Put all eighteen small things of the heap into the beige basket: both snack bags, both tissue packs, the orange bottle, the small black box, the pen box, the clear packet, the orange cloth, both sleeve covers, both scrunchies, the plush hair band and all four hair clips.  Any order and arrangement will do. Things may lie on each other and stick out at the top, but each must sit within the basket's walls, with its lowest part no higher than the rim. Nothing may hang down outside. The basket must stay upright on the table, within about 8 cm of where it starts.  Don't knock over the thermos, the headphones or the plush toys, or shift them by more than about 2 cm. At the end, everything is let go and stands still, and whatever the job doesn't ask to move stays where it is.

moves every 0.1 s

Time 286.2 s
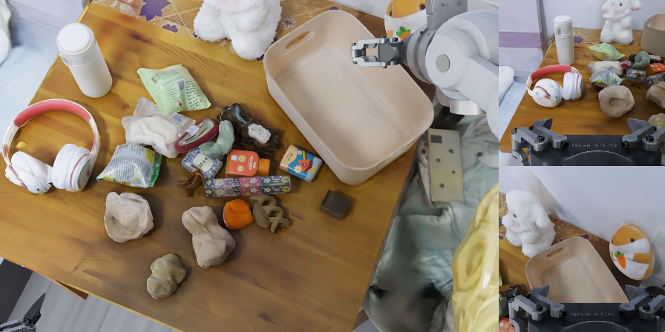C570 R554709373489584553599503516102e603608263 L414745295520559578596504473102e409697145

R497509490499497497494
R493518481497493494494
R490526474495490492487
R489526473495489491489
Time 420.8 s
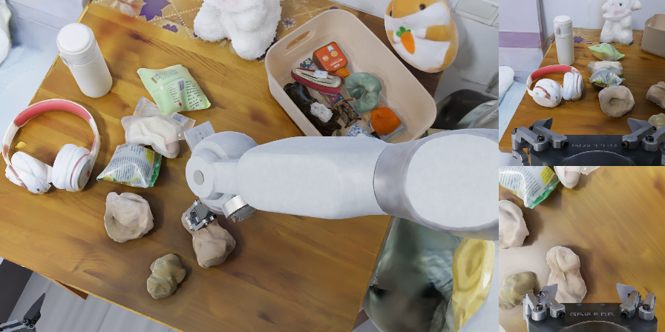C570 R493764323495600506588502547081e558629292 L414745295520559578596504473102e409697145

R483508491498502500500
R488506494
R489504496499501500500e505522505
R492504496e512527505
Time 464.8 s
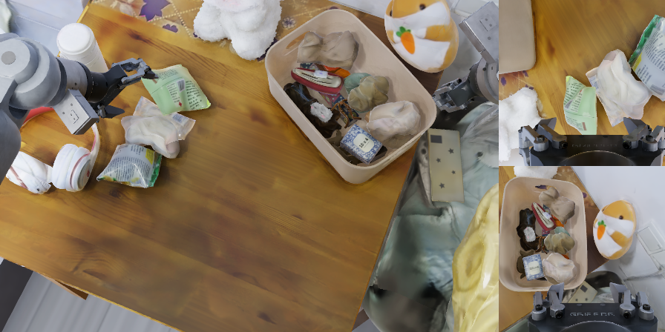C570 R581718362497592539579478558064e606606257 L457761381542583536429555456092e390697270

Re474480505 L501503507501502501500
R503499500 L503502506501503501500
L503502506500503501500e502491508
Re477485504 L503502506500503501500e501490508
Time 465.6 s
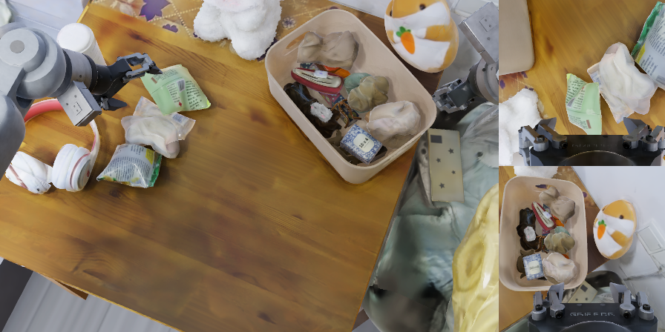C570 R581718362497592539579478558064e595598259 L458763385542584535426554460092e393694274

hold
hold
hold
hold
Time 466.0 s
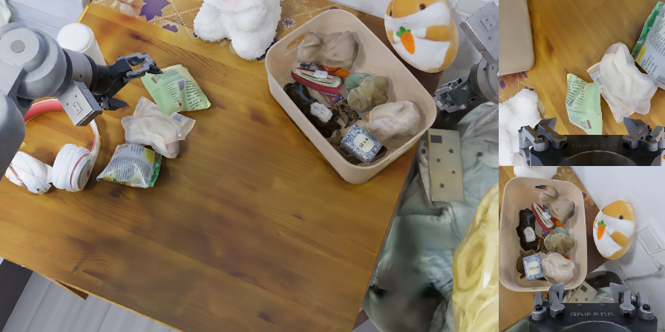C570 R581718362497592539579478557064e594598259 L458763385542584535426554460092e393694275

hold
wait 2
L506508506501499500500
L512516511501498500500
L517525512499498499500
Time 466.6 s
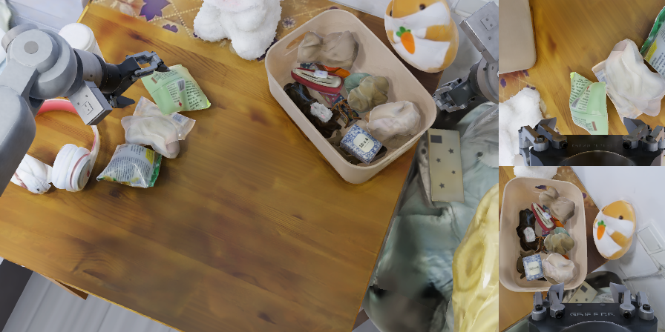C570 R581718362497592539579478557064e594597259 L462766388542583536426555460092e396696276

L513528512499498500500
L509526512500497500500
L504515507
L503513504e506496507
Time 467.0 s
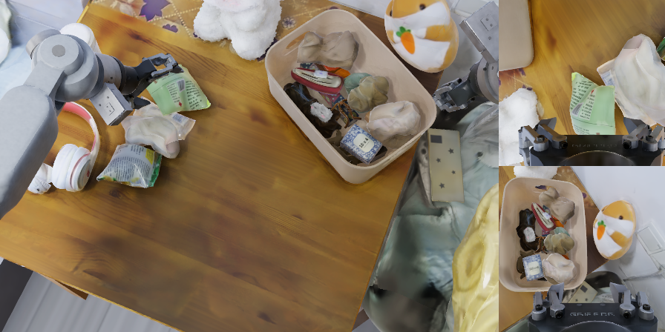C570 R581718362497592539579478557064e594597259 L466774392542583537428555458092e403698279

L503514505e507494508
L504514505
L503512504
L502509504
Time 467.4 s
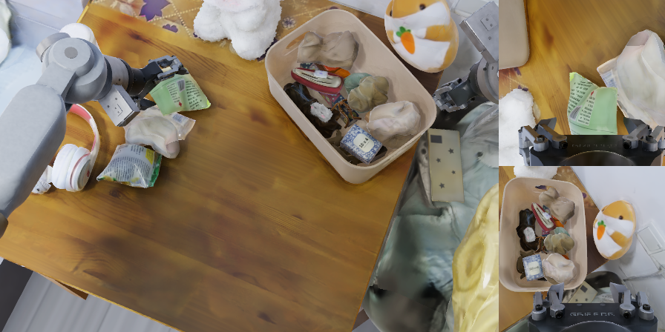C570 R581718362497592539579478557064e594597259 L468779394541583537428555458092e406697282

L502507503
L501506502
L501506502
L501506502e503494505
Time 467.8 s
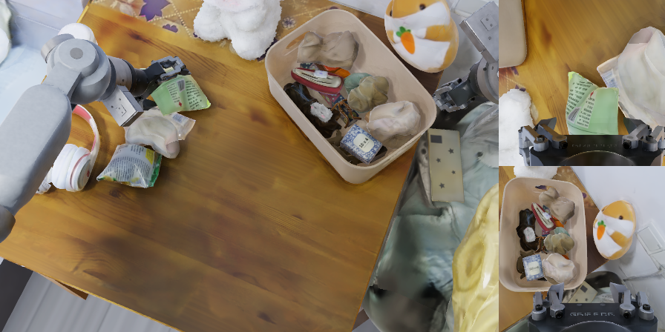C570 R581718362497592539579478557064e594597259 L469782395541583537428555458092e408697283

L502506502e503493506
L499504502
L499502500499500500460
L500500500499500500460
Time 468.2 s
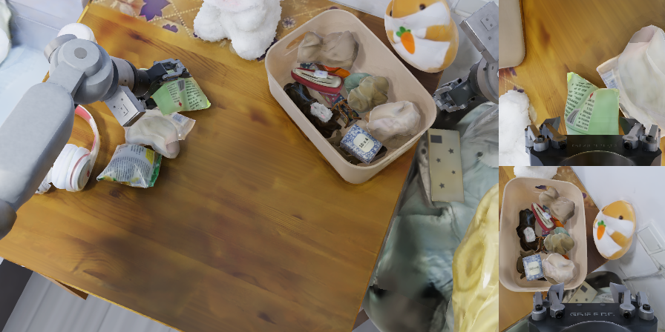C570 R581718362497592539579478557064e594597259 L469783395541583537427555458072e408696284

L500499500500500500460
L500500500500500500460
L499501499500500500460
L498501500500499500460
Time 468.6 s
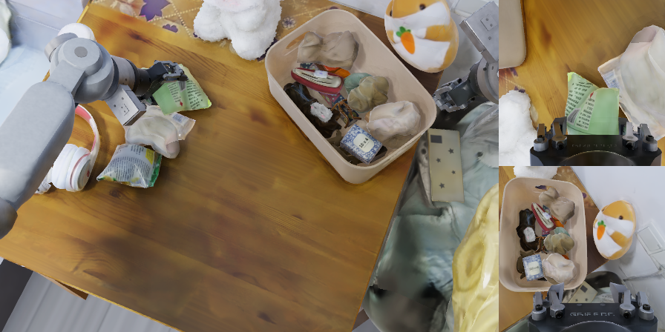C570 R581718362497592539579478557064e594597259 L470783395541583537427555458061e409696284

L499501500500500500460
hold
hold
hold
